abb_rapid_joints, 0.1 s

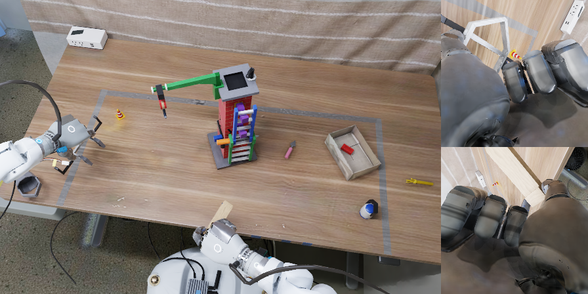R joints -91 -53 -9 -146 -96 23 2, 296 -5 121, 63 15 -76, -33 -84 -44, 27, tips -49 -144 233, -47 -181 234, -20 -143 134, 1 -143 131, 21 -149 124. L joints 71 71 -11 -99 56 -30 -15, 520 439 123, 25 43 -87, 93 -35 9, 69, tips -73 127 220, -76 212 220, -32 149 122, -11 151 120, 9 156 112. Camera 32 -62 1116, 47 6 -88, 12 -99 0
T_ROB_R: MoveAbsJ [-90.7,-52.9,-8.9,-146.4,-96.3,23.0,2.1], vmax, fine, tool0;
T_ROB_R: g_MoveTo 27.2;
T_ROB_R: Set_thumb [-48.8,-144.0,233.4];
T_ROB_R: Set_index [-47.1,-180.8,233.9];
T_ROB_R: Set_middle [-20.0,-142.6,134.4];
T_ROB_R: Set_ring [1.0,-143.4,131.3];
T_ROB_R: Set_little [20.7,-148.9,123.7];
T_ROB_L: MoveAbsJ [70.8,71.2,-10.8,-99.2,56.1,-30.0,-15.3], vmax, fine, tool0;
T_ROB_L: g_MoveTo 68.6;
T_ROB_L: Set_thumb [-73.4,127.4,220.3];
T_ROB_L: Set_index [-75.5,212.1,219.6];
T_ROB_L: Set_middle [-31.6,148.8,122.2];
T_ROB_L: Set_ring [-10.8,150.9,119.9];
T_ROB_L: Set_little [9.0,156.3,112.5];

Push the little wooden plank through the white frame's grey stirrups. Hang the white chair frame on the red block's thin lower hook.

T_ROB_R: MoveAbsJ [-90.9,-50.4,-14.3,-147.8,-103.1,20.8,1.2], vmax, fine, tool0;
T_ROB_R: g_MoveTo 0.0;
T_ROB_R: Set_index [-47.1,-180.7,233.9];
T_ROB_R: Set_middle [-20.0,-142.5,134.6];
T_ROB_L: MoveAbsJ [74.0,69.3,-15.5,-103.4,54.9,-30.1,-16.5], vmax, fine, tool0;
T_ROB_L: g_MoveTo 25.3;
T_ROB_L: Set_thumb [-73.5,127.3,220.3];
T_ROB_L: Set_index [-75.5,212.0,219.6];
